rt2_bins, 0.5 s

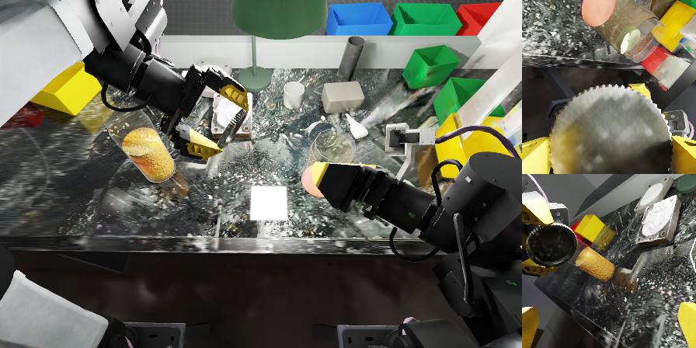R 253 -111 226, 64 73 -22, 42 -58 -69, 94. L 311 52 258, -9 -78 -62, 54 -56 62, 73. Camera 56 -4 559, 49 1 -87, 1 -100 -1

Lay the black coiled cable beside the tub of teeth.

0 131 83 95 77 172 101 1 143 175 131 189 95 133 168
